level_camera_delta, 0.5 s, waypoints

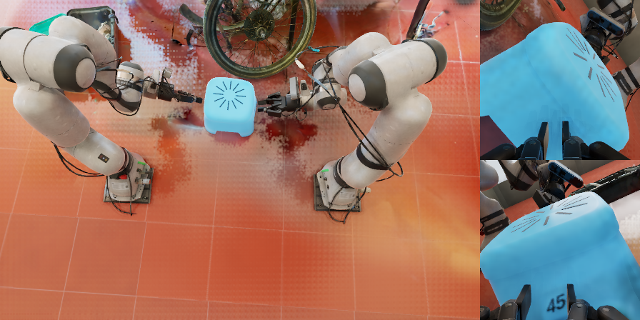R 99 1070 502, -98 22 -1, 7 38 92, 40. L -170 1060 525, 94 31 -12, 18 -78 -60, 18. Camera 1201, 1 97 23, 100 -1 0

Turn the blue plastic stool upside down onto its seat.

R488506500500500500499 L512514500500503505501
